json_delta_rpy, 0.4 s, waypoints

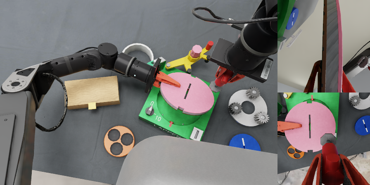R 370 -91 332, -2 0 -100, -33 -95 1, 22. L 397 -4 160, -30 -95 -1, 45 -15 88, 12. Camera 160 73 787, 31 4 -95, 13 -99 0

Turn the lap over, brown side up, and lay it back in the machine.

{"right": {"position": {"x": -1.9, "y": -3.0, "z": 1.3}, "rotation": {"roll": -0.2, "pitch": 0.2, "yaw": 0.5}, "grip": 0.11}, "left": {"rotation": {"roll": 20.4, "pitch": 46.8, "yaw": 9.1}, "grip": 0.00}}
